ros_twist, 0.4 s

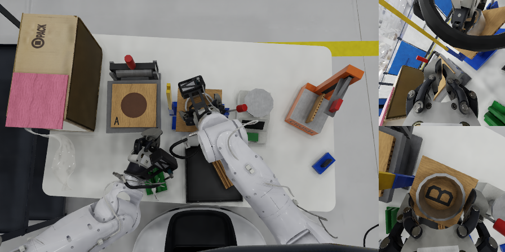R 502 5 136, 54 19 -82, 32 -95 0, 114. L 424 129 188, 90 -40 -19, -40 -56 -73, 0. Camera 300 40 983, 17 0 -99, -3 -100 0

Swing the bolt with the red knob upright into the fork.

right_twist: {linear: {x: 0.000, y: 0.000, z: 0.000}, angular: {x: 0.00, y: 0.00, z: 0.00}}
right_gripper: {position: 0.115}
left_twist: {linear: {x: 0.074, y: -0.004, z: 0.048}, angular: {x: -0.49, y: 0.49, z: 0.11}}
left_gripper: {position: 0.000}
